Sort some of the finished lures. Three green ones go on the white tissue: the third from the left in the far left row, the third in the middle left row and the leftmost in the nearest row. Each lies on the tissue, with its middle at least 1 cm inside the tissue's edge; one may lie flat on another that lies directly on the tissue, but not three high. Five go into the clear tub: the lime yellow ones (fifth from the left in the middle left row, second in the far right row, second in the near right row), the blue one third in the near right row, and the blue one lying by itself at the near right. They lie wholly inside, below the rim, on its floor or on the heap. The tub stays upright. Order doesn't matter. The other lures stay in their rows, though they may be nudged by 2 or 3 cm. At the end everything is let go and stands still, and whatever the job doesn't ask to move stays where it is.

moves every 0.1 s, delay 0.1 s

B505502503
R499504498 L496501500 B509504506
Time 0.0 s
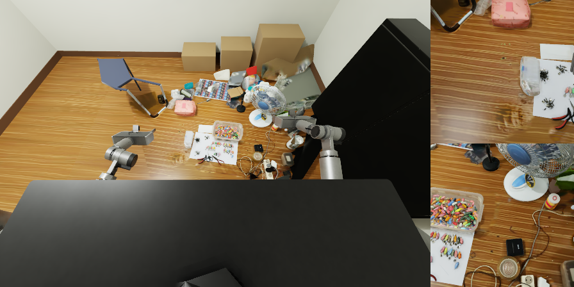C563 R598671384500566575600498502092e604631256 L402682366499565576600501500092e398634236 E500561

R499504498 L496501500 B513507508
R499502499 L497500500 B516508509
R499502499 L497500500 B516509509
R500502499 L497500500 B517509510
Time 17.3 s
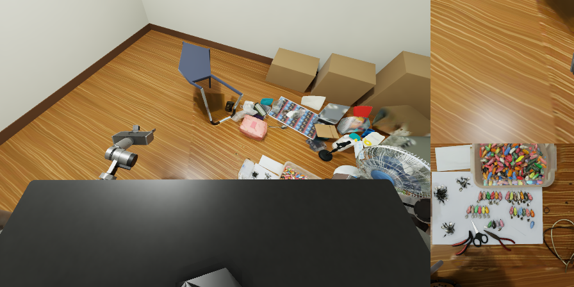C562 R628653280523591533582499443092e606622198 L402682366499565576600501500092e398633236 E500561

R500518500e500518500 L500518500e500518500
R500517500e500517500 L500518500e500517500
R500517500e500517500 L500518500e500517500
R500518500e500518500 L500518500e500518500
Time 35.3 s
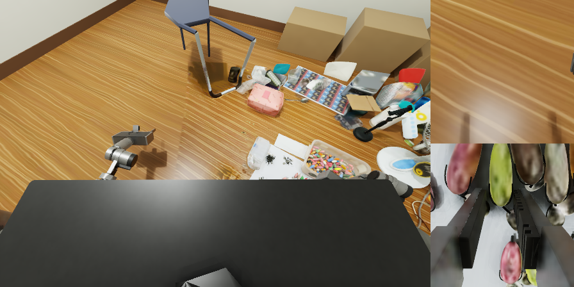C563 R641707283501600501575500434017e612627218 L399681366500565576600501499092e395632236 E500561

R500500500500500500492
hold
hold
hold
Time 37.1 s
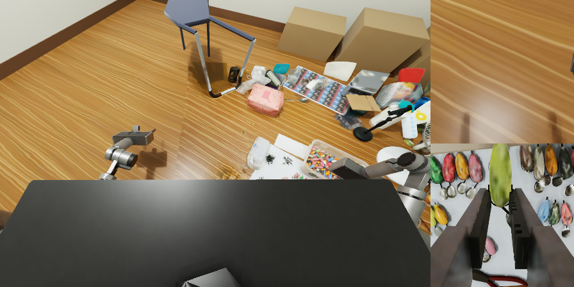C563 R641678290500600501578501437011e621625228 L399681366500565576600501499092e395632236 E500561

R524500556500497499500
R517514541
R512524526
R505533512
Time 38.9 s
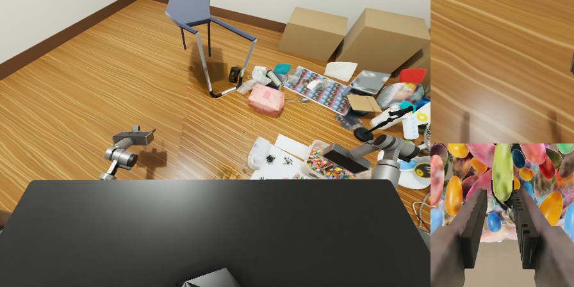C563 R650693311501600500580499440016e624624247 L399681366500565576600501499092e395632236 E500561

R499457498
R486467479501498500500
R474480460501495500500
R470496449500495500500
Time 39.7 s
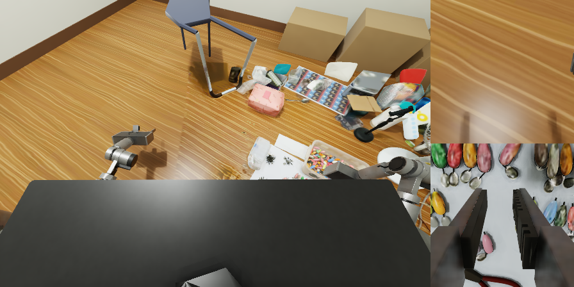C563 R635683282501600501585500448016e617625218 L399681366500565576600501499092e395632236 E500561

R489531443499498500500
R491529451499497500500
R493525461
R500525483
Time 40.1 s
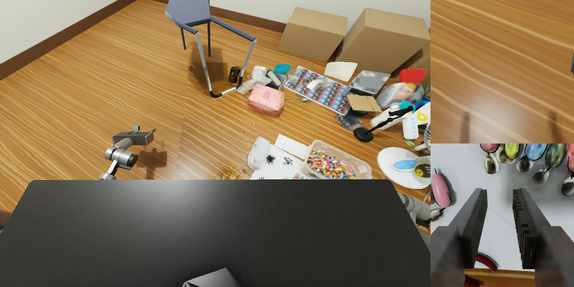C563 R631695261501600501587499451016e609619196 L399681366500565576600501499092e395632236 E500561

R506525505
R507515513
R507506515
R505502508
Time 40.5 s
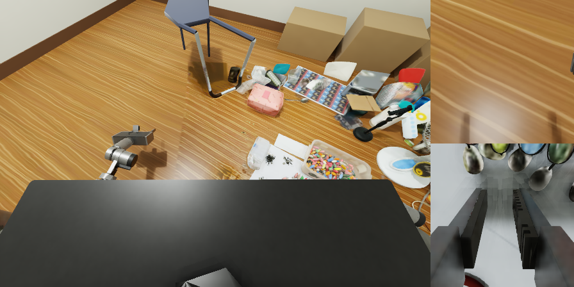C563 R633704262500600500587500451016e607619196 L399681366500565576600501499092e395632236 E500561

R501500502
hold
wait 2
R501504499
R500507498
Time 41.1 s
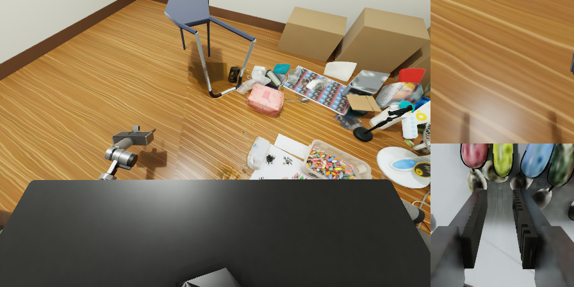C563 R634704263501600501587500451016e608620198 L399681366500565576600501499092e395632236 E500561

R501508500
R502508502500499500500
R503504505
R504501508
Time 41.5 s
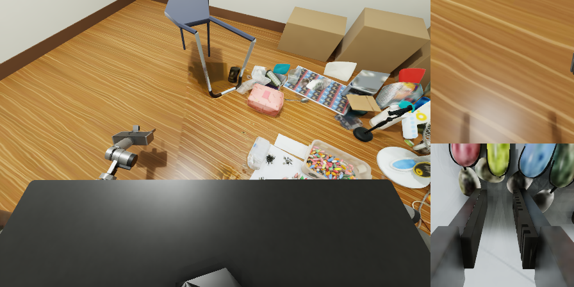C563 R634707263500600501587500451016e608621198 L399681366500565576600501499092e395632236 E500561

R505500509
R505500509
R503500505
hold
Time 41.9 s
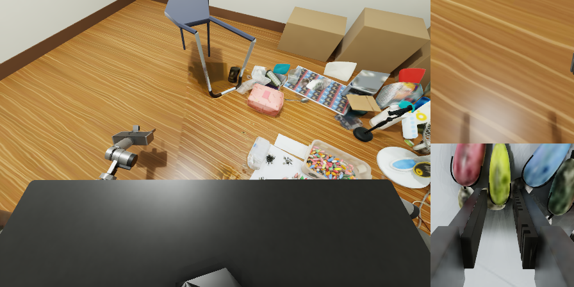C563 R636707267501600501587500451016e609622201 L399681366500565576600501499092e395632236 E500561

hold
hold
hold
hold
R500500500500500500492
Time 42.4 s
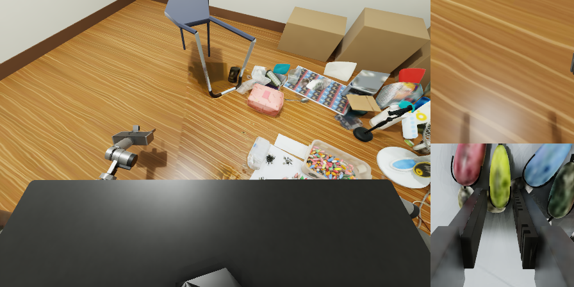C563 R636707267501600501587500452016e610622202 L399681366500565576600501499092e395632236 E500561

R500500500500500500492
hold
hold
hold
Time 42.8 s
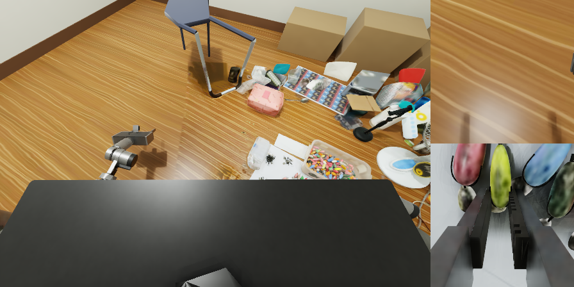C563 R636707267501600501587500452011e610622202 L399681366500565576600501499092e395632236 E500561

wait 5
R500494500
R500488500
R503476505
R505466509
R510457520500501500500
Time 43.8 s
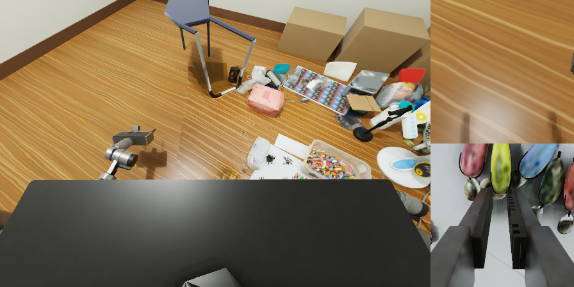C563 R636700268500600500588500452009e612622203 L399681366500565576600501499092e395632236 E500561

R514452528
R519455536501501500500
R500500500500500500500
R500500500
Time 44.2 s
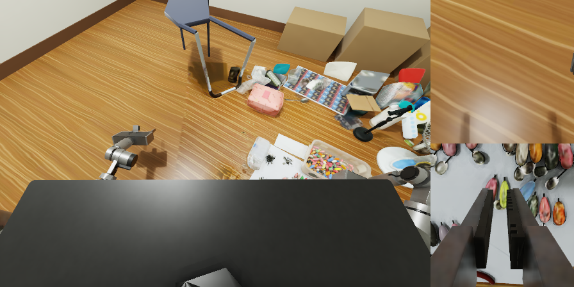C563 R641683278501600501587500451008e621622214 L399681366500565576600501500092e395632236 E500561

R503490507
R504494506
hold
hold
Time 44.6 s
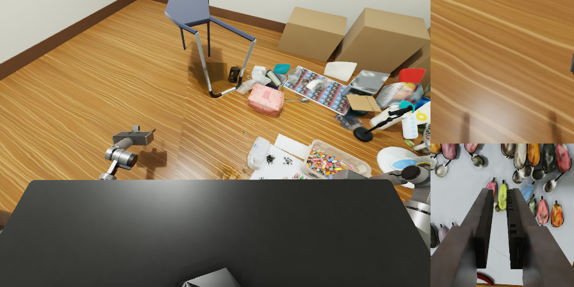C563 R642682278501600501587500451008e621622214 L399681366500565576600501499092e395632236 E500561

hold
R497505494500501500509
R493509489500501500509
R486518476500502500505
R479526465
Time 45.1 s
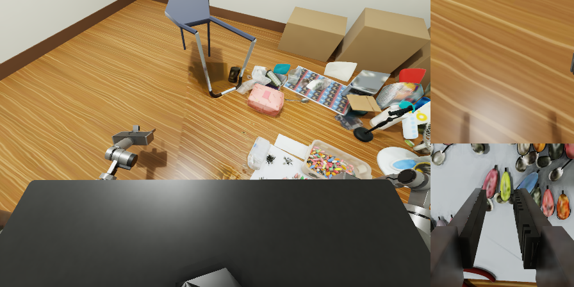C563 R638687273500600500586500450017e617622207 L399681366500565576600501500092e395632236 E500561

R477529460500502500500
R478529462500503500500
R490529483
R502529503
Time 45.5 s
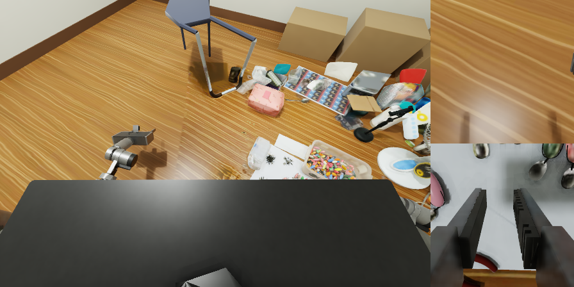C563 R631697260500600500585500447017e607619195 L399681366500565576600501499092e395632236 E500561

R508517513
R509507514
R505502509
R501500502
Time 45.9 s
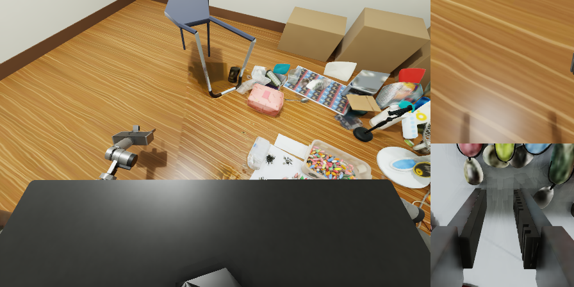C563 R633704265500600501584500447017e607621199 L399681366500565576600501499092e395632236 E500561

hold
hold
R502504501
R502507501501501500500
R503508501
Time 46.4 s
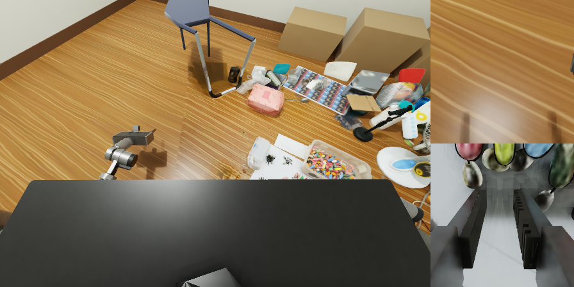C563 R634705265500600501584500446017e607622200 L399681366500565576600501499092e395632236 E500561

R503509501
R504505504
R505501507
R505500508
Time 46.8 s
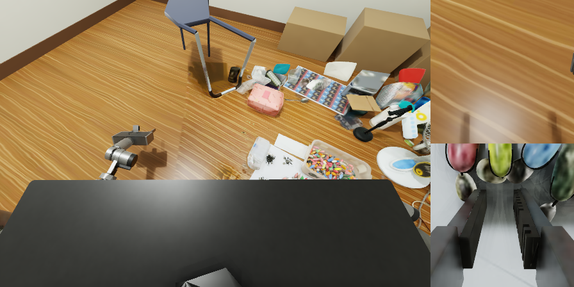C563 R635707266500600501584501446017e607622201 L399681366500565576600501499092e395632236 E500561

R506500509
R505500508
R505500507
R503500504
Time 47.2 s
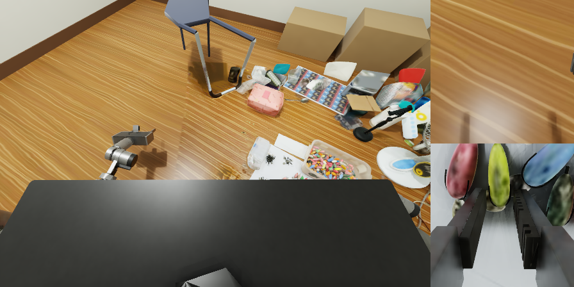C563 R637707269500600502584501446017e609623204 L399681366500565576600501499092e395632236 E500561

hold
hold
hold
hold
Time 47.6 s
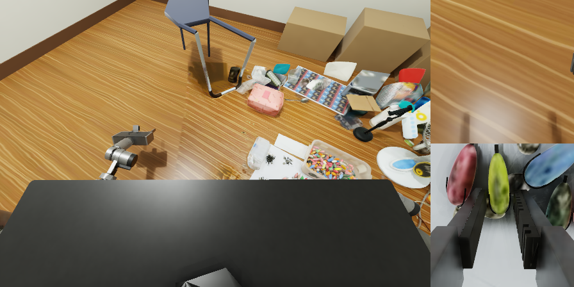C563 R638707270500600502584501446017e609623205 L399681366500565576600501499092e395632236 E500561

R500500500500501499491
R500501500500501499491
hold
hold
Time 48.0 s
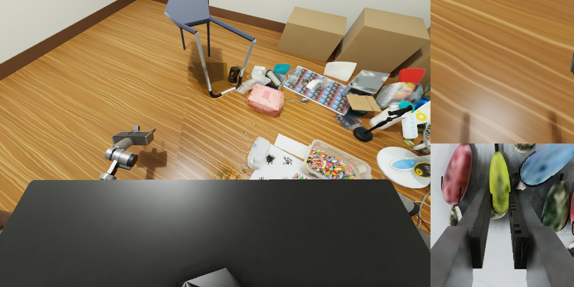C563 R638707269501600501584500445011e609623205 L399681366500565576600501499092e395632236 E500561

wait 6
R500494500
R500488500
R502476503
R503466507
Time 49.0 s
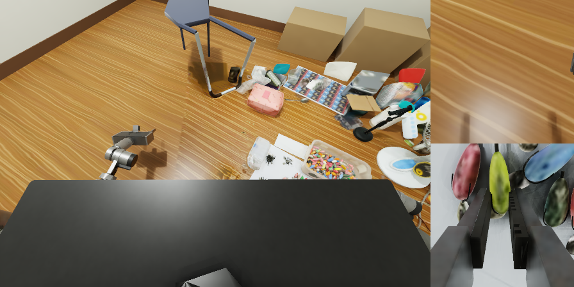C563 R638702270501600501584500445011e611623206 L399681366500565576600501499092e395632236 E500561

R508456516
R511452523499500501500
R516455532
R519459538
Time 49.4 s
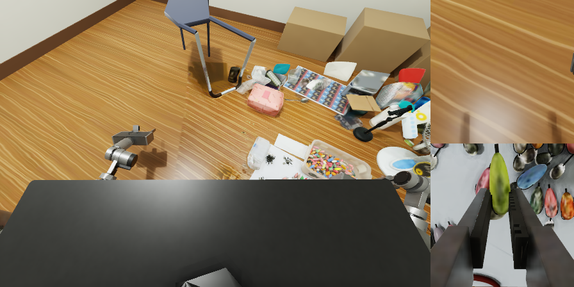C563 R642683279500600500584500445011e620623217 L399681366500565576600501499092e395632236 E500561

R523476546
R527492553
R525501548
R522507542
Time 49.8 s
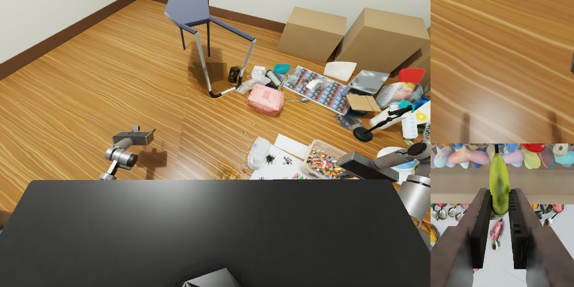C563 R652677299500600500584500445011e628622236 L399681366500565576600501500092e395632236 E500561

R515518528
R508526515
R503531507
R501533502
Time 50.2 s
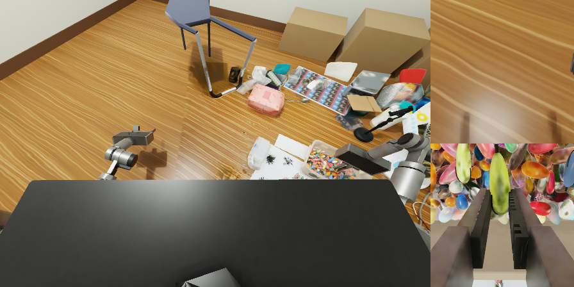C563 R657687307500600500583500445011e629621244 L399681366500565576600501499092e395632236 E500561

R500525500
R499517499
R500508500
R500503500
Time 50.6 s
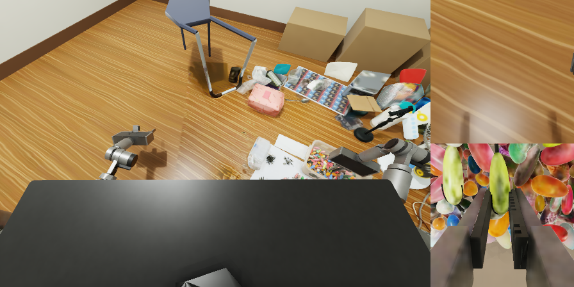C563 R657694308500600501583500445011e627622244 L399681366500565576600501499092e395632236 E500561

hold
hold
hold
R500500500500499500507
R500500500500500500507
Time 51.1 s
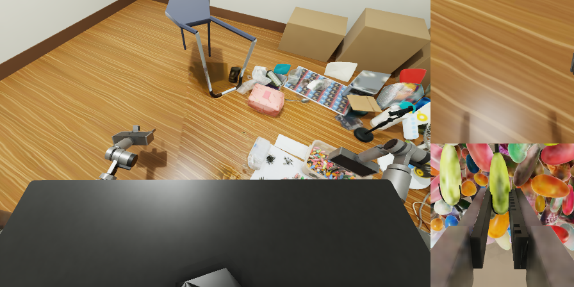C563 R657695308500600500584500445012e627622244 L399681366500565576600501499092e395632236 E500561

R500493500
R500488500
R500474500
R499461499
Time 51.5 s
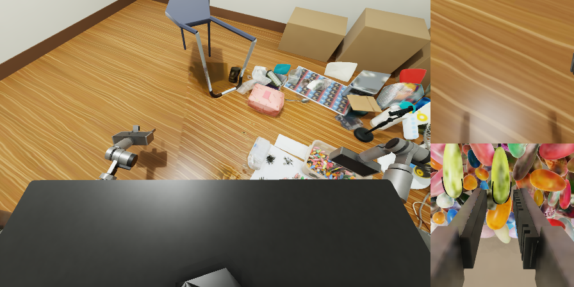C563 R656691307500600500584500445017e627622244 L399681366500565576600501499092e395632236 E500561

R492467487500508499500
R484477474500517499500
R475490461500524500500
R468502451500529501500
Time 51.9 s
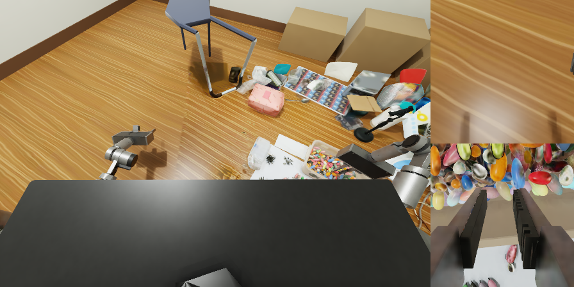C563 R650678298501600501568500427017e623624236 L399681366500565576600501499092e395632236 E500561

R467515451500529501500
R469524454499528500500
R471533457499526500500
R474539462500523500500
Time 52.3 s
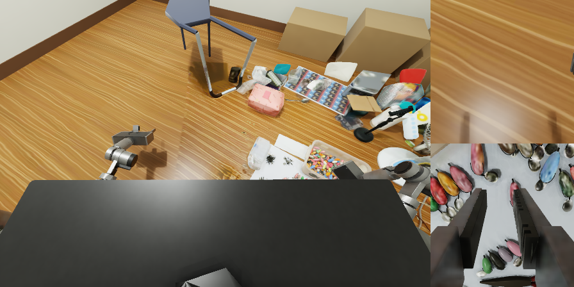C563 R639685280501600500536500407017e609628222 L399681366500565576600501499092e395632236 E500561

R481534472500518500500
R489528479499513501500
R502524491500506501500
R512523498
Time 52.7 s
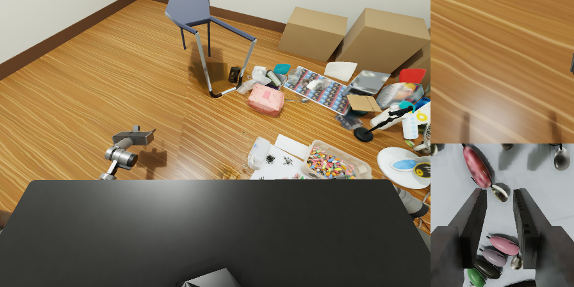C563 R633700269500600500512500401017e595628212 L399681366500565576600501499092e395632236 E500561

R516513501
R514505502
R508502501
hold
